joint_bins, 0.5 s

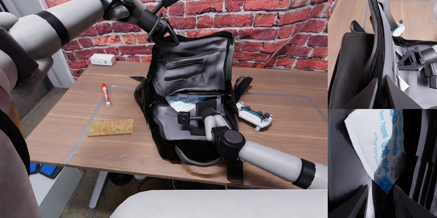R joints -11 46 -53 -126 -60 47 -15, 536 -81 85, 91 15 -39, 39 6 92, 32. L joints -67 33 -44 -74 35 16 -74, 604 21 319, -2 -81 -59, -100 5 -3, 10. Torso joints 692. Base. Camera 64 61 548, 70 0 -71, 0 -100 0

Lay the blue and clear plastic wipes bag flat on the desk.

127 129 128 127 127 129 127 88 128 128 128 128 128 128 128 21 128 128 128 128
